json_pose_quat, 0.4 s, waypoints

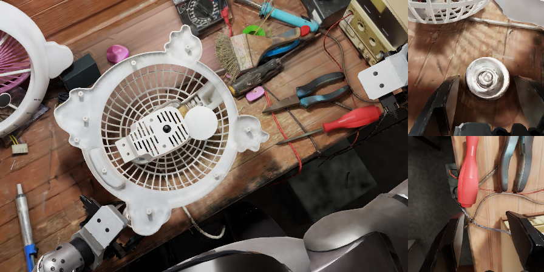R 200 -383 98, 4 13 -99, 100 5 4, 44. L 157 91 12, 26 -70 -66, -94 -35 0, 58. Camera 67 -11 778, 23 -9 -97, -36 -93 0
{"right": {"position": [0.200, -0.383, 0.098], "rotation": [0.031, -0.688, -0.722, -0.059], "gripper": 0.044}, "left": {"position": [0.157, 0.091, 0.012], "rotation": [0.236, 0.750, -0.517, 0.338], "gripper": 0.058}}

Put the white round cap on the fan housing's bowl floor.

{"right": {"position": [0.202, -0.387, 0.111], "rotation": [0.027, -0.690, -0.720, -0.064]}, "left": {"position": [0.158, 0.090, 0.012], "rotation": [0.237, 0.749, -0.518, 0.339]}}
